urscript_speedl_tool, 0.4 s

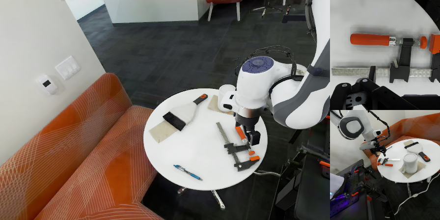R 199 620 387, 4 100 3, 17 3 -99, 89. Camera 718, -15 72 68, 98 20 0

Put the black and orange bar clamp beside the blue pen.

speedl(in_tool([-0.004, 0.014, 0.004, -0.04, -0.06, 0.04]), a=5)
rq_move(0)
